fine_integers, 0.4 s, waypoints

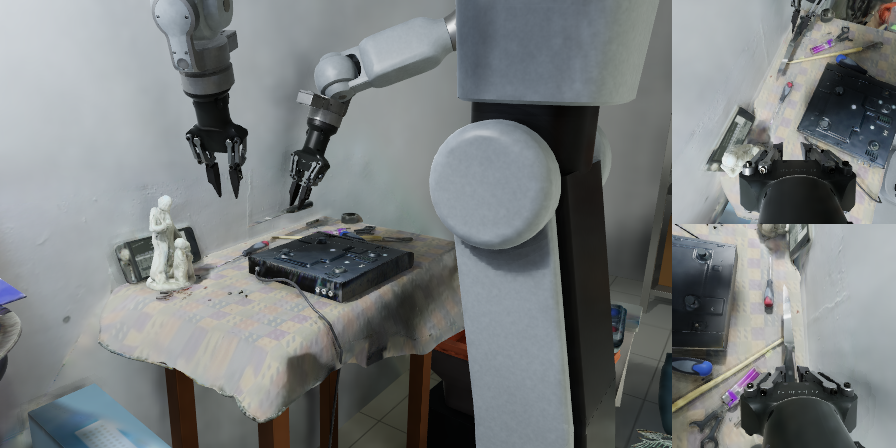R 562 -170 62, 14 34 -93, 99 3 16, 19. L 446 114 159, 19 -30 -93, -90 -44 -4, 27. Camera -238 682 352, 60 -75 -27, -78 -63 0
56240,-16967,6241,-20348,-21551,-5296,1884,44577,11434,15929,24871,-15694,4887,2749

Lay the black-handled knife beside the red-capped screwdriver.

55966,-10098,6146,-20334,-21561,-5424,523,41256,16071,18004,25814,-13394,5535,2822
